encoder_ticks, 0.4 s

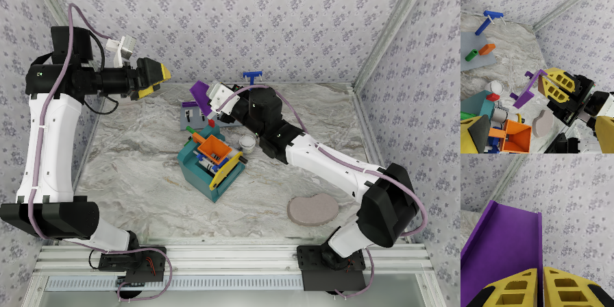R joints 42 90 70 17 -1 -40, 384 39 347, 73 68 -7, 56 -54 63, 3. L joints -1 89 109 -64 56 -17, 351 171 415, 42 -82 -40, -35 -55 76, 78. Camera -112 -3 855, 50 1 -86, 0 -100 -1
2524,3076,2842,2242,2032,1596,3,2041,3064,3294,1317,2680,1859,78

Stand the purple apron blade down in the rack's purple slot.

2464,2975,2783,2157,1839,1658,0,2018,2957,3150,1385,2736,1981,78
